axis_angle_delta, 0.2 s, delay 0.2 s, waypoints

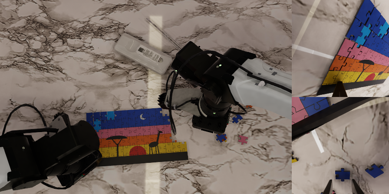R 230 -151 19, -6 -1 -100, 97 -25 -6, 27. L 143 88 17, 19 -43 -88, 52 -71 47, 0. Camera -2 -4 859, 32 -1 -95, 2 -100 2

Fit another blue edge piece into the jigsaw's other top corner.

right position: 0.3 0.5 0.8; rotation: 0.72 -0.61 0.33 1.9; gripper: 2.8
left position: -0.2 0.6 -0.6; rotation: 0.84 0.54 -0.02 1.1
